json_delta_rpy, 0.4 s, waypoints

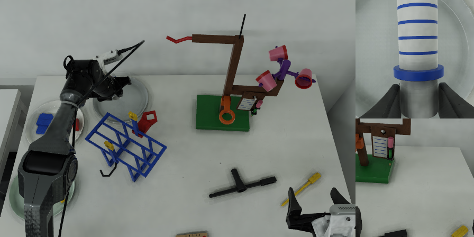R 190 -296 213, 94 -2 -34, -1 -100 3, 87. L 545 198 94, 32 -14 -93, 22 -95 22, 27. Camera -12 5 912, 50 0 -87, 0 -100 0

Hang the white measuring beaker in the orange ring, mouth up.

{"right": {"position": {"x": 0.1, "y": 0.0, "z": 0.0}, "grip": 1.00}, "left": {"position": {"x": -2.3, "y": -38.0, "z": 30.8}, "rotation": {"roll": 15.9, "pitch": -2.8, "yaw": -24.8}, "grip": 0.19}}
